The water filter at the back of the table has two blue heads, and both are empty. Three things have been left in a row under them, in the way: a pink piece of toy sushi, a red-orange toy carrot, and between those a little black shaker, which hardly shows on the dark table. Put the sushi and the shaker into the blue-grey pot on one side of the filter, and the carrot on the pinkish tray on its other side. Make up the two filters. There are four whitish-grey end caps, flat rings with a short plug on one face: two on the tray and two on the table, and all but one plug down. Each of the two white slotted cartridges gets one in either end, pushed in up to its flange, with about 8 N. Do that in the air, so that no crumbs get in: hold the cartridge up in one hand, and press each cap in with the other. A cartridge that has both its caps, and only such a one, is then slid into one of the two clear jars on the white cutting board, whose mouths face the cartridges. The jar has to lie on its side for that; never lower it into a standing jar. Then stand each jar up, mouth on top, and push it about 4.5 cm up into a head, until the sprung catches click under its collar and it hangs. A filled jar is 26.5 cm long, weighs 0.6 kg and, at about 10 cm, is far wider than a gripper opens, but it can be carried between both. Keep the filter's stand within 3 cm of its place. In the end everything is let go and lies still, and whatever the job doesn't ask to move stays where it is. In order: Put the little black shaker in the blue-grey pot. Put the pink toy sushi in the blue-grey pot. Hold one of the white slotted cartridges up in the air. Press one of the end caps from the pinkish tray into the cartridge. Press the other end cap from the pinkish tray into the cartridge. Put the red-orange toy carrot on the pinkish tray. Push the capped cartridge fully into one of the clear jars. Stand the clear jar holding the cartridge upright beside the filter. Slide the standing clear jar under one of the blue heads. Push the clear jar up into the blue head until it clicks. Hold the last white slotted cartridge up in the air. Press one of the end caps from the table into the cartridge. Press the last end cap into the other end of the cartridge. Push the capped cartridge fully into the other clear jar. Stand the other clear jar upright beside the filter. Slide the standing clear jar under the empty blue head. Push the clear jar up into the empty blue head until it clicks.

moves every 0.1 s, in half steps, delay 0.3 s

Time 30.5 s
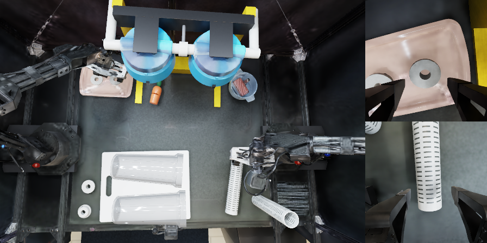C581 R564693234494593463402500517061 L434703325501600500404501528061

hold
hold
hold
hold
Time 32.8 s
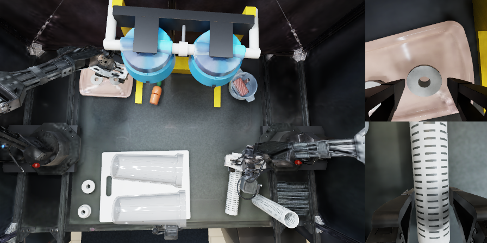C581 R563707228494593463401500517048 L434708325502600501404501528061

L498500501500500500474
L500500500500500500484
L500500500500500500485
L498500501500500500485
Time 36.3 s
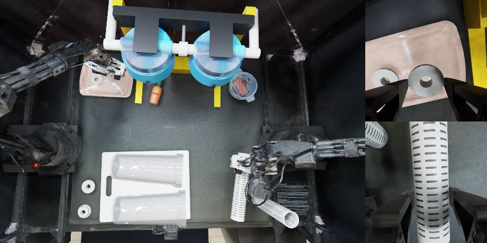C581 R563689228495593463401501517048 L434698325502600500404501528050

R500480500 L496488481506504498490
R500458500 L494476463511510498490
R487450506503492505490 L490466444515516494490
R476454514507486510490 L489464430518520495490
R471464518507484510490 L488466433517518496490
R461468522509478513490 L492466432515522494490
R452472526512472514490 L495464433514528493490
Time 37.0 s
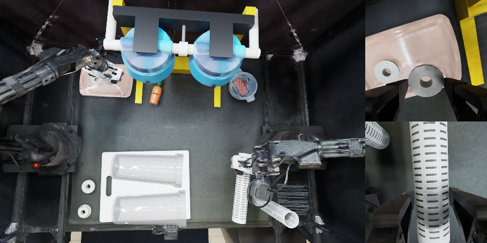C581 R561682229494593464401499513048 L433690318506599510406502534050

R460480520510478510490 L497474449508522494490
R458478524511476509490 L502474450507526493490
R450474527513470513490 L506470445508532490490
R441470531516466513490 L510462437509538489490
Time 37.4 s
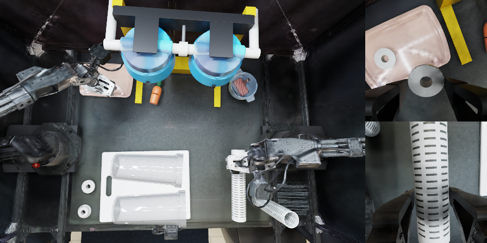C581 R554677233491594468400491499048 L433682307514597519411504546050

R438470533516466513490 L512462433510538490490
R438468533516466513490 L511464434510536490490
R439468535516466513490 L512464436512538489490
R441468534516464513490 L514464439513538491490
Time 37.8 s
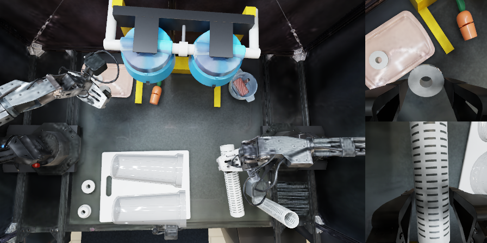C581 R544672237490596474404484477048 L435673298526594522423507563050

R441468534518464512490 L518464442513538491490
R439466532518464512490 L523466445513538491490
R438464533518464512490 L528468449510538490490
R439464535520464511490 L534470455508536490490
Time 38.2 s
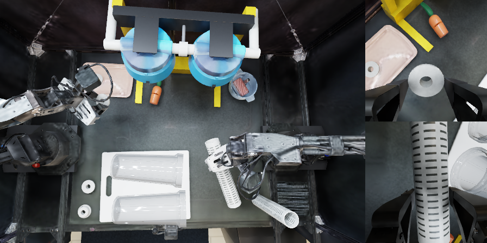C581 R532667243488597480413480455048 L438662288540588524439506579050

R440466536520466511490 L541466460507536488490
R439464535518466509490 L549460466505536487490
R439464535520464508490 L557460470503538486490
R439462535520464508490 L564460473501538484490
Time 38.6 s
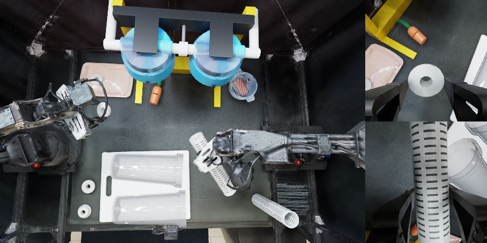C581 R521662248485598487428481434048 L442655279552583520459504591050

R440462536520464508490 L568462475499536484490
R442462535521466505490 L569464480498536482490
R442460535521466505490 L568464482498534482490
R442460535522466507490 L567464485499532481490
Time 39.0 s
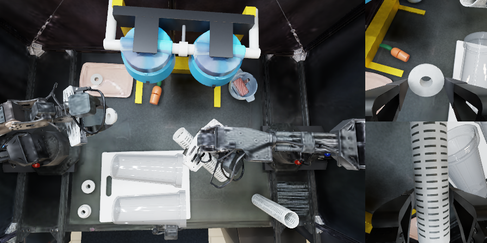C581 R509657254483598494446486417048 L452645273565576508483504598050

R448462533521468505490 L565466485499528481490
R465468527515480504490 L549480493498518487490
R479474519509488503490 L541486496498514489490
R487478513508490504490 L538486498499514491490
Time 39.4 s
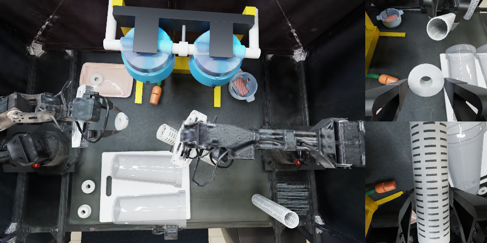C581 R498652259481598501466494406048 L462637268574567493506503600050

R491478511507492503490 L535488498499514491490
R492480513507494503490 L532492500497510492490
R495482511507494503490 L527498501497508495490
R500484510505496504490 L524500503498506497490
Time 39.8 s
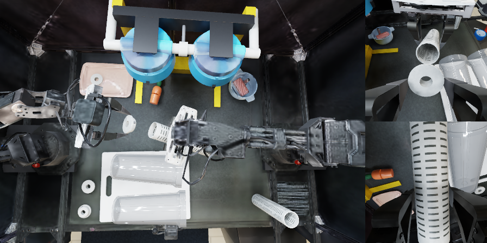C581 R495650261480598503473498404048 L467633266577562486516501599050

R503486508 L522500504499506496490
R503484508 L521500502499506496490
R503484505 L521502502498506497490
R502484506 L519502504
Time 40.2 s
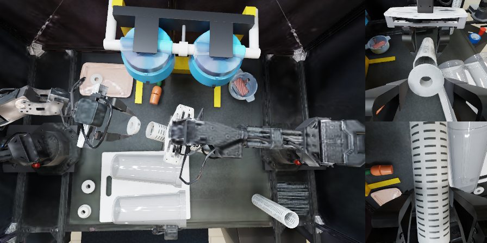C581 R494650261480598504475499403048 L470631265579558482522500598050

R503486505 L516506506
R502486503 L512510507
R504486502 L512510507
R503490501 L511512505
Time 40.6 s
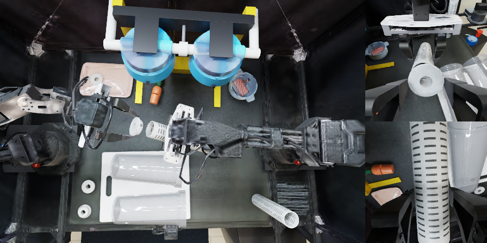C581 R493650262480598505475499403048 L472629265580557481524499597050

R501494502 L511510505
L511512505
L508508504
L505504504
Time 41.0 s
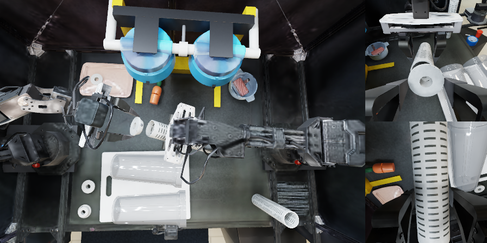C581 R494648262479598505475500403048 L472629265580557480524500597050

hold
hold
hold
hold
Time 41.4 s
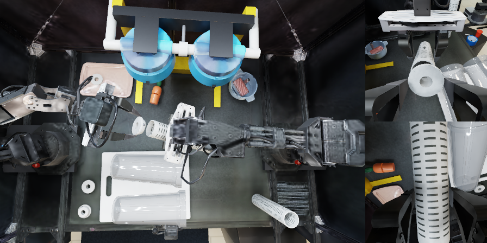C581 R494648262479598505475500403048 L473630265580557480524501597050

L503504501
L506508501502500499490
L510512500
L511518498
L510522493
L507522493498502501490
L508522490
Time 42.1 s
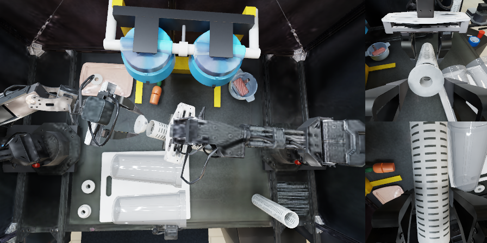C581 R494648262479598505475500403048 L475631267581556481523499597050

L506522491
L503518491
L500516490
L498512489
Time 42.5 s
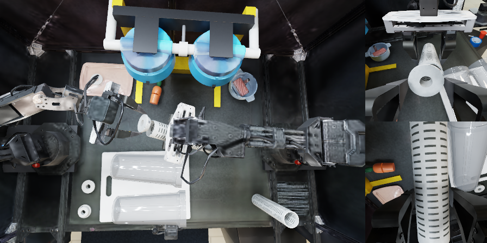C581 R494648262479598505475500403048 L477633267581556481523499597050

L498512489
L498512489
L498508489
L498504494
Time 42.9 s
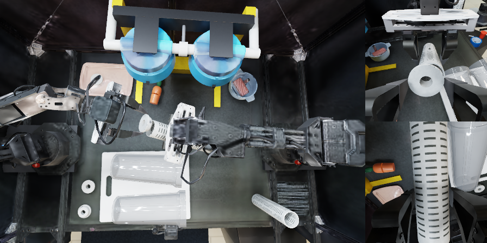C581 R494648262479598505475500403048 L477633267581556481523499597050

hold
hold
hold
hold
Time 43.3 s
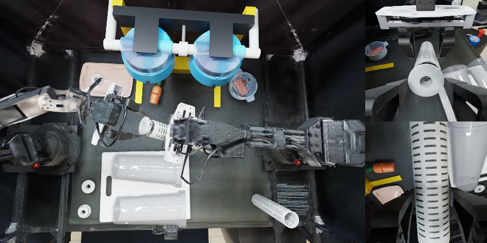C581 R494648262479598505475500403048 L477634266580556480524500597050

L503502498499500498490
L507504495
L507502495
L505504497
L506506498
L507506500
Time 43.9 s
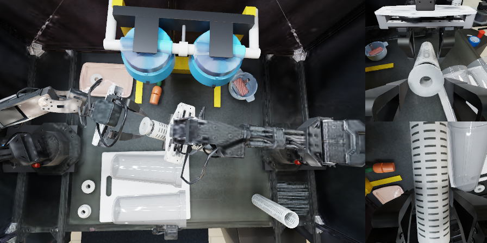C581 R494648262479598505475500403048 L477635265581556480524500597050

R498498504 L509508496498502501490
R495494506502500503490 L510510493499502503490
R492492510 L512510492501502504490
R490492514505502507490 L512514489502504506490
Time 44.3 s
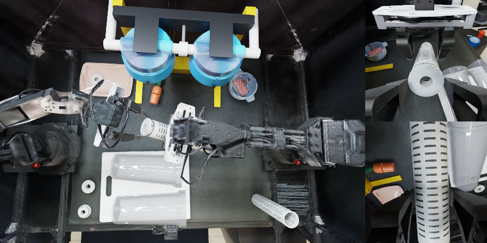C581 R494648262479598505475500403048 L478636265581556480524500597050

R489494512503502505490 L510512490501504504490
R487490513505502507490 L511514488499504506490
R489490515505502507490 L508512487499504506490
R490492517505504507490 L507512485499504506490
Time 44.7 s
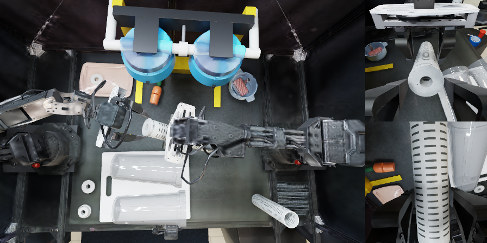C581 R493648262478598506476500403048 L480636265580557480524499597050

R489490515505502507490 L506514484499506506490
R489490515505502507490 L506512484498506504490
R489490515505504507490 L506512484498506504490
R489490515505502507490 L506512484496504505490
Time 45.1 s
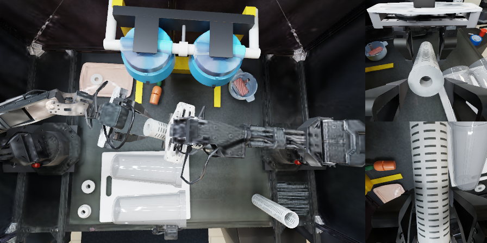C581 R493648263478597506476501403048 L480636265580557481524499597050

R489492512503502508490 L506512484496504505490
R490492514503502508490 L506512484498506504490
R491490511502502506490 L506512484498506504490
R491490511502502506490 L506512484498506504490
R491490511502502506490 L506512484498506504490
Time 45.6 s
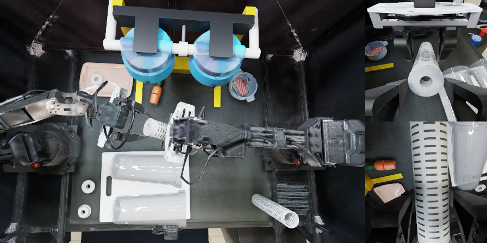C581 R493648263478597507476501403048 L480636265580557481524499597050

R491490511502502506490 L506512484498504504490
R491490511502502506490 L506512484498506504490
R491490511502502506490 L506512484498506504490
R491490511502502506490 L506512484498506504490
R491490511502502506490 L506512484498506504490
R491490511502502506490 L506512484498506504490
R491490511502502506490 L506512484498506504490
R491490511502502506490 L506512484498506504490
R491490511502502506490 L506512484498506504490
R494492509 L507512485497504502514
R496496505499502503490 L505510487497504502511
R500498500500502500490 L504508488497504499508
R512508492497502492490 L498496501
R512510492497502492490 L495492506499498496500
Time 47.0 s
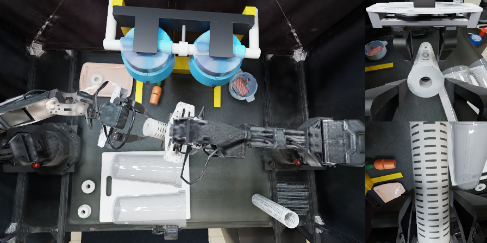C581 R492647263476597507476501403048 L481638264579558479525501597060

R512512492497502492490 L489488512499498496500
R508512494498500494490 L470474516499496496500
R507512495 L451460521
R507510495498502497490 L442468525499490503500
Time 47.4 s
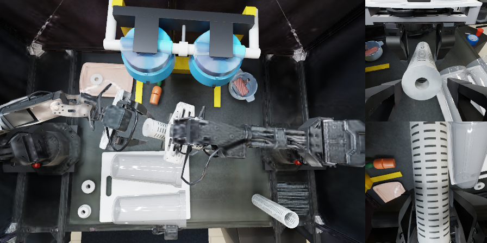C581 R493647262477597506476501403048 L481638263579557478526501597060

R508510497 L437484529498484508500
R509510496494516499490 L438514530499474516500
R512508497492528503490 L441532531498466521500
R515504497491534508490 L443544530497462524500
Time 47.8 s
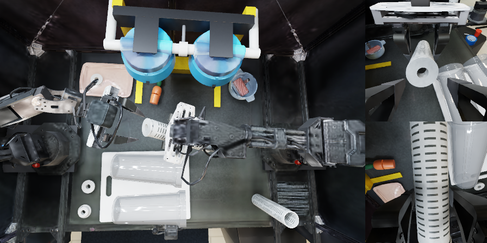C581 R493647262477597506475500403048 L472633265579558480523502597060

R515502497492536510490 L443548530499462523500
R515502497491538511490 L443548527500462522500
R513506494490538510490 L444548528502462521500
R513506494490538510490 L446548527504462519500
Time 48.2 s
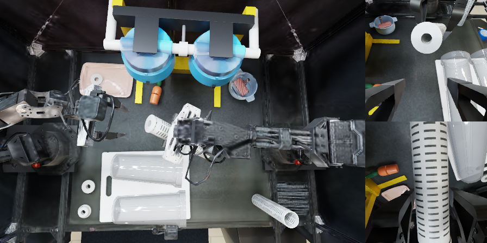C581 R495647263474596507456494410048 L462641269572569494501508600060

R513506491488538511490 L444550528504460519500
R513504491488538511490 L443548530504460519500
R514506488488536511490 L444550531504462519500
R513506487486534512490 L441550538502464518500
